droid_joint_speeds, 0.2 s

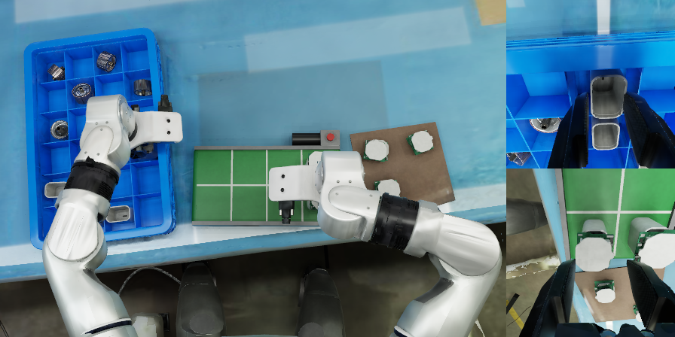R joints -94 -49 81 -17 26 73 64, 267 -97 101, 0 -1 -100, 100 1 0, 45. L joints -81 46 -84 49 -13 14 -73, 355 219 49, 0 1 -100, -99 -11 0, 27. Camera 159 -10 859, 19 4 -98, 2 -100 -3

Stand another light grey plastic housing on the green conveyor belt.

[0.02, 0.09, -0.05, -0.03, 0.02, 0.13, -0.04, 0.85, -0.28, 0.25, 0.00, -0.33, 0.00, 0.18, -0.26, 0.79]
